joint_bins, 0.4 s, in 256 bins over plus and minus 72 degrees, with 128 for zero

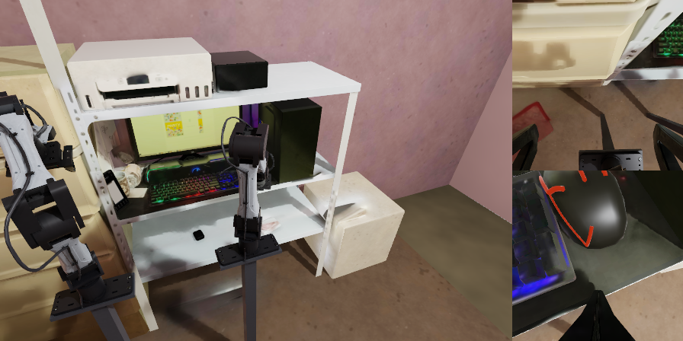R joints -28 90 29 12 -5 -5, 314 -384 19, 62 -24 -75, -37 -93 -1, 0. L joints 20 63 92 -91 11 19, 195 270 317, 49 -1 -87, -2 -100 0, 98. Camera -603 -35 742, 78 -29 -55, -35 -94 0

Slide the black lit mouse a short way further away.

128 128 128 128 128 128 0 128 128 128 128 128 128 255
